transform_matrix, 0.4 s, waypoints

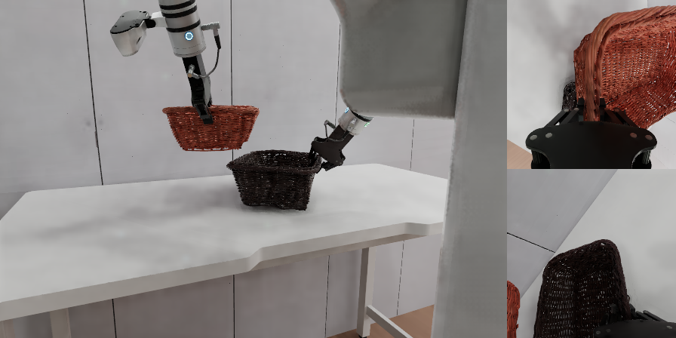R 412 -109 82, 64 19 -75, -49 -65 -58, 16. L 374 180 213, 44 -34 -83, 77 -33 54, 17. Camera -298 367 235, 90 -39 -19, -39 -92 0
right matrix: 0.598 -0.487 0.637 0.412 -0.733 -0.655 0.186 -0.109 0.326 -0.578 -0.748 0.082; gripper: 0.016
left matrix: 0.456 0.775 0.438 0.374 0.882 -0.329 -0.337 0.180 -0.117 0.540 -0.834 0.213; gripper: 0.017

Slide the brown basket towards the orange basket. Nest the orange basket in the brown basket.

right matrix: 0.604 -0.482 0.634 0.409 -0.727 -0.660 0.191 -0.107 0.327 -0.576 -0.749 0.080; gripper: 0.032
left matrix: 0.452 0.777 0.437 0.373 0.884 -0.326 -0.334 0.180 -0.117 0.538 -0.835 0.212; gripper: 0.000
